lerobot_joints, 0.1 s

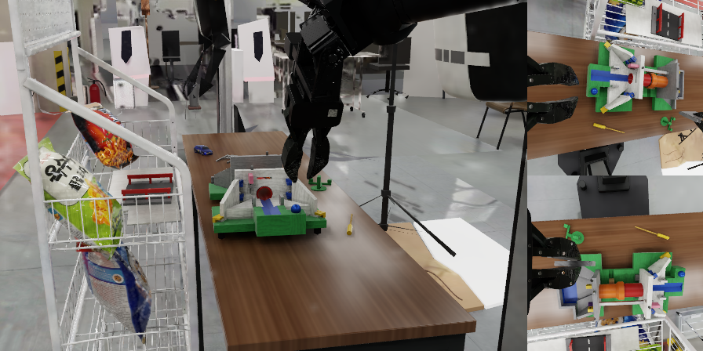R joints 104 -118 -98 -142 -51 79 16, 352 -169 164, 22 19 -96, 97 -12 20, 9. L joints -84 57 -95 -108 35 38 -50, 438 151 162, -1 -42 -91, -100 2 0, 19. Camera 698 1046 438, -20 -94 -29, -98 21 0
{"right_j1.pos": 103.8, "right_j2.pos": -118.3, "right_j3.pos": -98.0, "right_j4.pos": -141.6, "right_j5.pos": -51.3, "right_j6.pos": 79.4, "right_j7.pos": 15.7, "right_grip.pos": 9, "left_j1.pos": -84.4, "left_j2.pos": 57.1, "left_j3.pos": -95.2, "left_j4.pos": -108.3, "left_j5.pos": 35.0, "left_j6.pos": 38.5, "left_j7.pos": -50.3, "left_grip.pos": 21}

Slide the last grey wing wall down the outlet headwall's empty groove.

{"right_j1.pos": 105.9, "right_j2.pos": -120.3, "right_j3.pos": -105.5, "right_j4.pos": -134.3, "right_j5.pos": -67.5, "right_j6.pos": 83.0, "right_j7.pos": 5.0, "right_grip.pos": 0, "left_j1.pos": -84.4, "left_j2.pos": 57.1, "left_j3.pos": -95.2, "left_j4.pos": -108.3, "left_j5.pos": 35.0, "left_j6.pos": 38.5, "left_j7.pos": -50.3, "left_grip.pos": 21}
